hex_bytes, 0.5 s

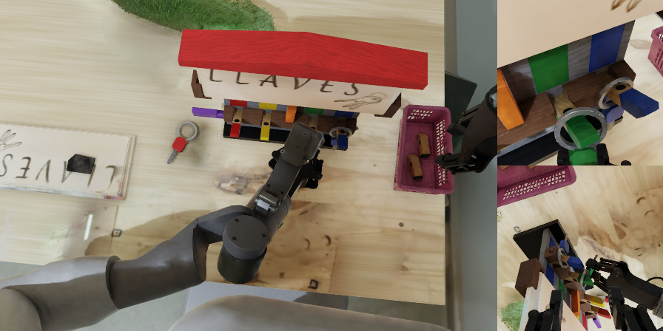R 260 554 183, -21 97 10, -44 0 -90, 40. L 102 751 237, 45 54 71, 86 -5 -51, 22. Camera 841, 0 96 27, 100 0 0

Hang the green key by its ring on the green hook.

8008008008008008007207DD7C889C8438AA7F2D8C
